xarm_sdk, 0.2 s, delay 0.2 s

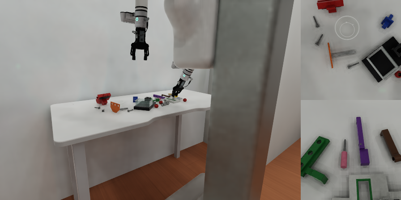R 328 -203 46, 50 2 -87, 4 -100 0, 22. L 252 137 292, 8 0 -100, 1 -100 0, 62. Camera -428 576 273, 78 -58 -24, -60 -80 0
right.set_servo_cartesian([328.1, -202.9, 46.2, -180.0, -29.9, 2.2])
right.set_gripper_position(307)
left.set_servo_cartesian([252.5, 137.1, 291.8, -179.9, -4.5, 0.3])
left.set_gripper_position(850)

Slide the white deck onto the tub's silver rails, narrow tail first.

right.set_servo_cartesian([336.0, -201.7, 35.9, -180.0, -30.0, 2.4])
right.set_gripper_position(302)
left.set_servo_cartesian([252.5, 137.1, 291.8, -179.8, -4.5, 0.3])
